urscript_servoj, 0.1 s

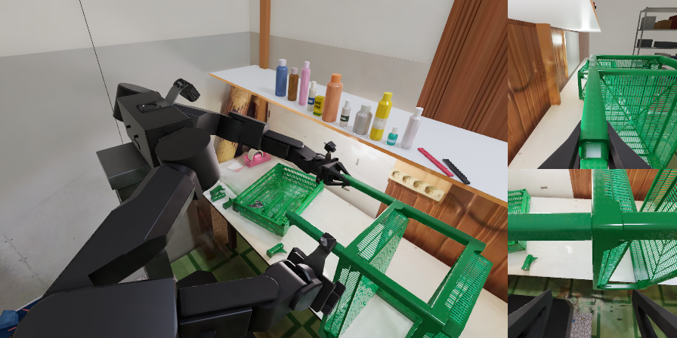R joints 80 40 -66 -118 -71 24 26, 153 -496 367, 79 7 -61, 8 -100 -1, 81. L joints 66 11 -86 47 63 -24 10, 472 -322 385, 9 -100 0, -100 -9 0, 20. Camera -181 -690 900, 49 66 -56, 80 -59 0
servoj([1.3944, 0.6904, -1.1595, -2.0650, -1.2311, 0.4160, 0.4513]) # right
rq_move(49) # right
servoj([1.1536, 0.2006, -1.5048, 0.8269, 1.0923, -0.4241, 0.1813]) # left
rq_move(203) # left

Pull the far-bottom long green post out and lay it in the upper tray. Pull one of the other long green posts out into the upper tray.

servoj([1.3562, 0.7054, -1.2939, -2.0617, -1.3425, 0.4276, 0.5691]) # right
rq_move(47) # right
rq_move(255) # left
